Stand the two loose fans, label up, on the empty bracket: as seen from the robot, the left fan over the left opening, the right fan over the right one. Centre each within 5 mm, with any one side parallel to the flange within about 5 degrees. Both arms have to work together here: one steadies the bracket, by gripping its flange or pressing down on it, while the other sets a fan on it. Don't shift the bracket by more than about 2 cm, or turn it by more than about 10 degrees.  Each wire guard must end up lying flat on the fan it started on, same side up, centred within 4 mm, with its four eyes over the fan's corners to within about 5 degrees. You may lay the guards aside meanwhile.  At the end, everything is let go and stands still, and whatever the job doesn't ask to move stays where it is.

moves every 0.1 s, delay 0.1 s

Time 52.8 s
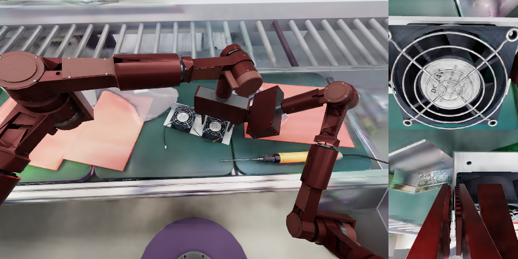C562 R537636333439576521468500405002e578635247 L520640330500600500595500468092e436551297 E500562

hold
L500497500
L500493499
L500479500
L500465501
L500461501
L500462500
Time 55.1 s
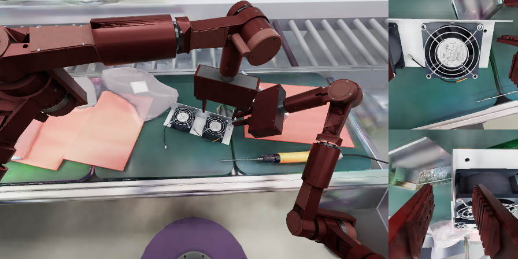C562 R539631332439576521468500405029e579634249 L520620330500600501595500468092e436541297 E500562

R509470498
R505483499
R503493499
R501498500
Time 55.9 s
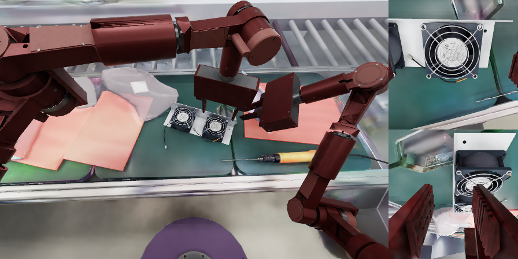C562 R541622331439576521468500405029e579631255 L520620330500600501595500468092e436541297 E500562

hold
hold
hold
hold
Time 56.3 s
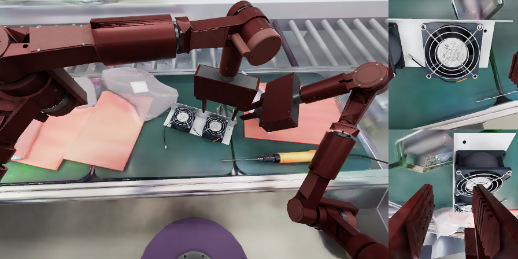C562 R541622331439576521468500405029e579631255 L520620330500600501595500468092e436541297 E500562

hold
hold
hold
hold
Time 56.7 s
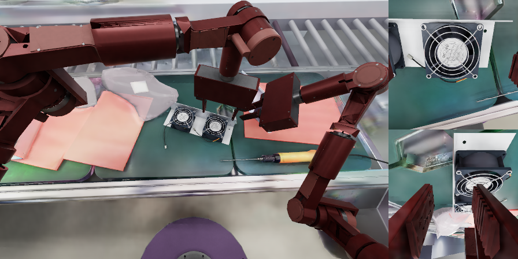C562 R541622331439576521468500405029e579631255 L520620330500600501595500468092e436541297 E500562

done
